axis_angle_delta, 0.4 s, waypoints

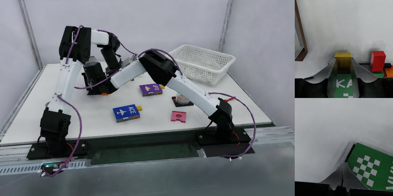R 408 236 52, 92 34 -20, 35 -94 0, 3. L 445 113 24, 3 -31 -95, -100 3 -4, 24. Camera -575 52 607, 82 -9 -56, -11 -99 0

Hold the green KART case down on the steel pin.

right position: -0.1 -0.1 -0.2; rotation: -0.93 0.38 -0.01 0.8; gripper: 0.3
left position: -0.7 0.6 0.0; rotation: 0.65 0.75 -0.09 2.1; gripper: 0.0
